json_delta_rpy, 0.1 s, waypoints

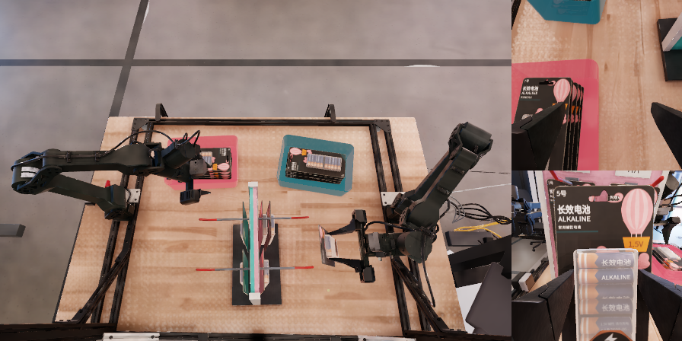R -149 -191 221, -2 99 -14, 100 3 8, 56. L 74 165 139, 13 -58 -81, -99 -6 -12, 79. Camera -312 -7 1026, 42 2 -91, 1 -100 -1

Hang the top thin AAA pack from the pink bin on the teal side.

{"right": {"position": {"x": -20.8, "y": -0.2, "z": 4.8}, "rotation": {"roll": 2.7, "pitch": 0.6, "yaw": 0.5}, "grip": 0.19}, "left": {"position": {"x": 29.0, "y": 9.2, "z": -8.7}, "rotation": {"roll": 6.7, "pitch": 2.2, "yaw": 1.7}, "grip": 1.00}}
